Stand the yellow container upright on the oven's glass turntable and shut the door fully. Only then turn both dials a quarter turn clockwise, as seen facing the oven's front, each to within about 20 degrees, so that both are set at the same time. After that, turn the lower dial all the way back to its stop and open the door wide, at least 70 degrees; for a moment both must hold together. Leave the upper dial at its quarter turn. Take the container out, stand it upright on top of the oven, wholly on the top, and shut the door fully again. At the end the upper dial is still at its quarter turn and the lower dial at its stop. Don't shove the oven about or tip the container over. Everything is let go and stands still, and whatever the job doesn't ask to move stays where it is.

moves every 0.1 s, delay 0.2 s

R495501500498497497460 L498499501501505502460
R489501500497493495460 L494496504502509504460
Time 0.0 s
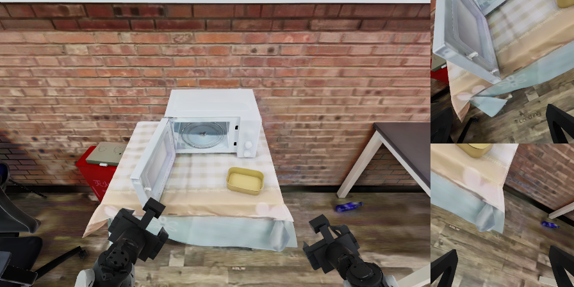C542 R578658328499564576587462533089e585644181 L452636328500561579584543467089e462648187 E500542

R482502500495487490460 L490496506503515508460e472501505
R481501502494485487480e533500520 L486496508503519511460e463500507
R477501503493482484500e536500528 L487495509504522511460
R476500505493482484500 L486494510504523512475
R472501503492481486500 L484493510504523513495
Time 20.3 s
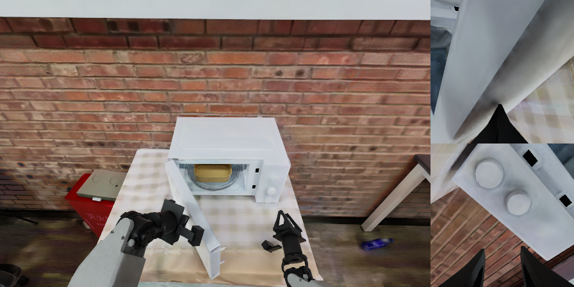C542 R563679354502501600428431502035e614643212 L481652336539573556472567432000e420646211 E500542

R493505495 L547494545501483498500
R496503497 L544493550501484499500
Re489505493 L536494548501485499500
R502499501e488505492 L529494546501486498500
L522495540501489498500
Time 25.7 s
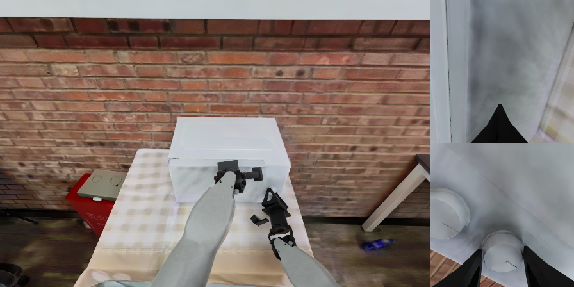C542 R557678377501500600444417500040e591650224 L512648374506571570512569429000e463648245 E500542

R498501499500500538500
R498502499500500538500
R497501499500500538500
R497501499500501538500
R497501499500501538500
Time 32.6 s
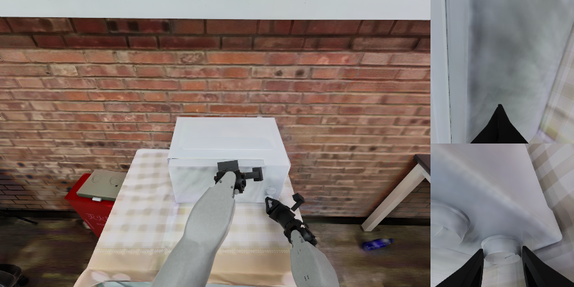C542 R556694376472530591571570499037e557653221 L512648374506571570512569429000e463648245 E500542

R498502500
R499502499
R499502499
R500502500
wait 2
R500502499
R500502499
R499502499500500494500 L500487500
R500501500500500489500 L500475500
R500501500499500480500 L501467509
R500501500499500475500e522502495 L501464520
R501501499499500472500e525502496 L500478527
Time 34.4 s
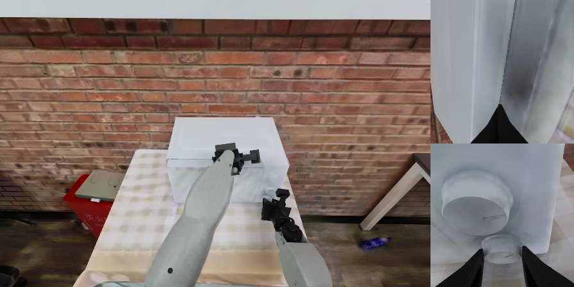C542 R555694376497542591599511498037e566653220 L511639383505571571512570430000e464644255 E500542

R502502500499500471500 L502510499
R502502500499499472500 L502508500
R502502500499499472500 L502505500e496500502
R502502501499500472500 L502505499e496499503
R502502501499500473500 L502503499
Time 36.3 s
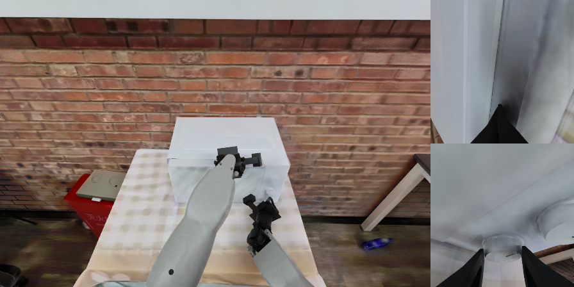C542 R556694376534527590566425498037e573652228 L512642383506570571512571430000e464644254 E500542

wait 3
L500503500
L500505500
L500504500
L500504500
L500504500
L500504500
L500504500
L500504500
L500504500
L500504500
L500504500
L500504500
L500504500
L500504500
L500504500
R501501491499499500523 L500504500
R501501482499499500523 L500504500
R503490472496494496515 L500504500
R503486463491489492500 L500504500
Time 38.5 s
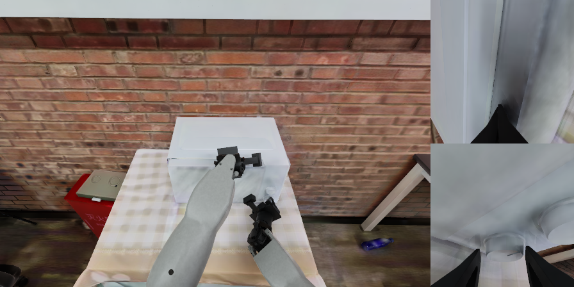C542 R557694374533529590566425500057e578652226 L512642384506570572512571430000e464644254 E500542

R508476465488483488500 L500504500
R514470470487481486500 L500504500
R515465470485478484500e588472498 L500504500
R514458469483475483500e596462506 L500504500
R513456465481473482500e600452514 L500504496
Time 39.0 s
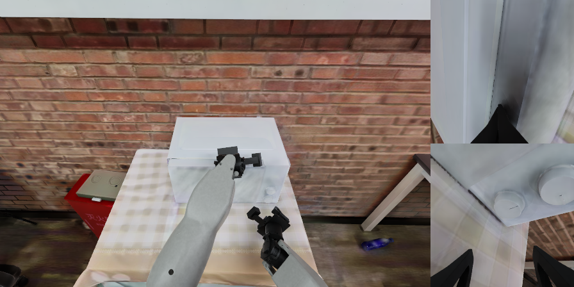C542 R558691359519545588554421529058e598648218 L512642384506570572512571430000e463644254 E500542

R513456460479472480500e602443520 L499503493499501500500
R514459462481474481500e591444520 L498503483499504500500
R515461465483476482500e580446519 L497503475499507500500
R513468473487482486500e558459513 L491504461499511501500
R511476481492488490500e538472506 L486504451499514501500
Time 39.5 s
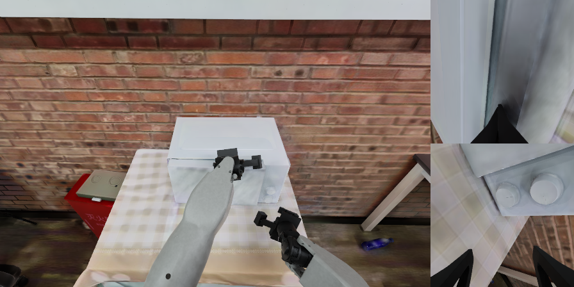C542 R560681351505559580531423555058e621638221 L512642379510570571509571430000e459646250 E500542

R507482492498494494500e517487500 L478504446499515501500
R501490500502498498500 L473504446500516501500
R492497500 L466504449500516501500
R492498499 L461504452499515501500
R494498500e489510491 L456504457499515502500
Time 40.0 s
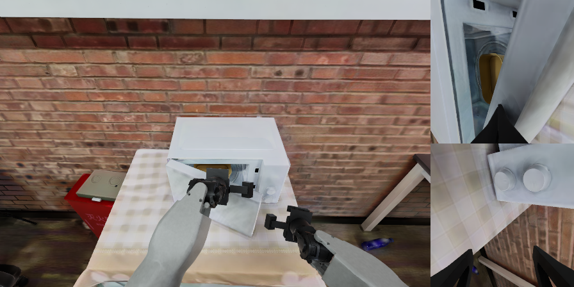C542 R566674347504564577518424563058e633630223 L505642357527570567492571430000e443649235 E500542

R495497500e487512489 L452505461500515502500
R494500498 L447505467500515502500
R495502497 L445505471500515503500
R500497502 L446505479500513503500
R503497503e487511489 L448505485501512503500
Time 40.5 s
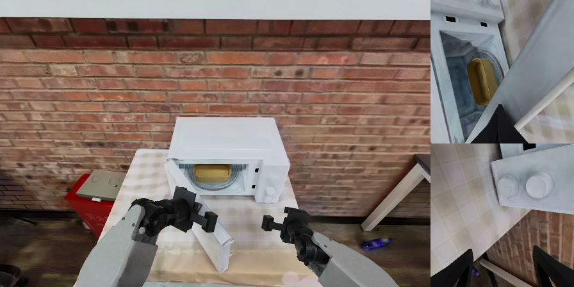C542 R563675346502564577518424563058e629633221 L486642338547569555473571435000e417645217 E500542

R501498501e484513487 L456505491500510503500
R498503497 L461505495500508503500
R493508494497499501500 L468504499500506503500
R503499502 L472504500500505502500
R505495505e487509491 L483504501
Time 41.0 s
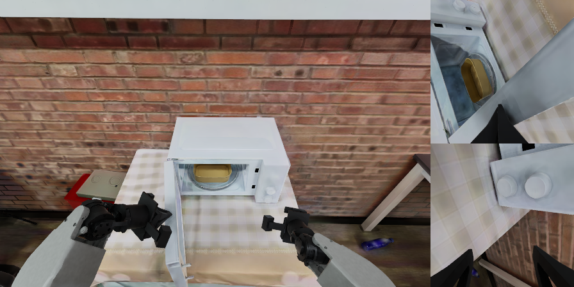C542 R561676345501565576518425564058e626635218 L464642331557569544459571443000e398635209 E500542

R504497503e488509491 L491504502
L497504502
R494509493497499501500 L498504502
R502501499 L498504502
R504496503 L498504501
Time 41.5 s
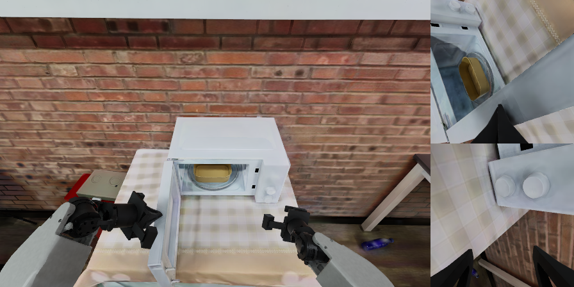C542 R563674346502564577518424563058e624637217 L460642331558570542456570444000e394632209 E500542

R502498502 L498504502
L498504501
L498504501
L498504501
L497504501
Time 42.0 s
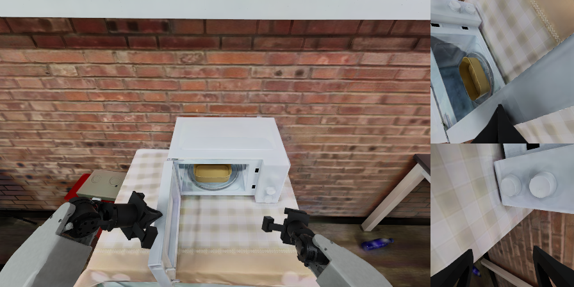C542 R563675346502565576518425564058e623637216 L460642331558570542456570444000e394632209 E500542

L497504501
L497504501
R488501503500499499495 L497501501
R475502505499498499495 L497498501
R454503510497497498491e465518520 L497496501
R442501515497497498491e452522526 L498493501
R430502517497497498491e443522531 L499486501
R422503516496496498500 L500479501
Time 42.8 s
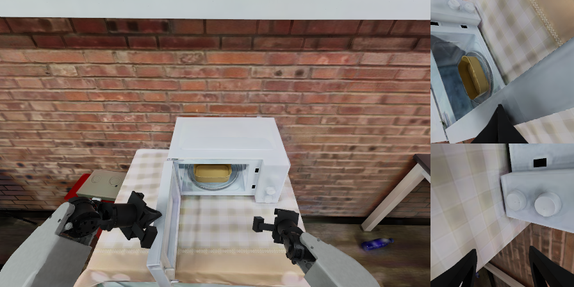C542 R552676349503567574512426566046e614641222 L459642331557570542456570443000e393631209 E500542

R425501518497496498500 L487477502
R431499521497497498500e437512530 L474479502503500500500
R437499524497498497500e431510524 L470482502504499500500
R434502525497497497500e426507524 L477490499
R433508531496496498500e426501529 L491494498
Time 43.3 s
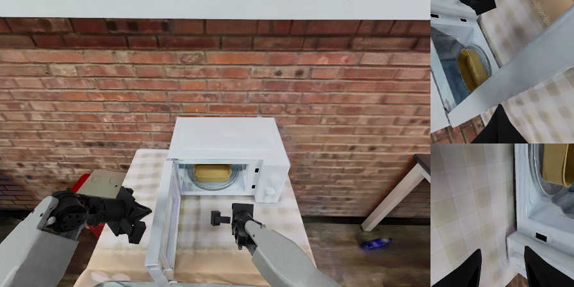C542 R520677357502571571506429570042e589647237 L449636332554572543456568442000e391629209 E500542

R435504542497496499500e425495535 L499494501
R453501553e434489538 L504492502
R470495564501499500500e446483542 L505491503
R485494557e462483537 L505491503
R492496540 L504491503
